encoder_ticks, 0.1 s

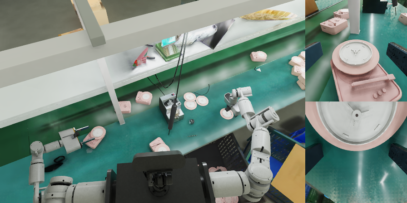R joints -23 59 33 -26 45 72 -114, 581 -647 21, 12 -33 -94, 94 33 1, 94. L joints -87 -57 76 -89 -101 75 81, 439 437 99, 47 -81 -35, -86 -50 -1, 93. Camera -103 21 1254, 56 -3 -83, -7 -100 -1
1792,2714,2425,1751,2555,2872,755,94,1057,1404,2910,1040,899,2898,2967,93

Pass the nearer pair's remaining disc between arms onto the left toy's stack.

1790,2717,2427,1758,2554,2866,752,94,1057,1404,2910,1040,899,2898,2967,94
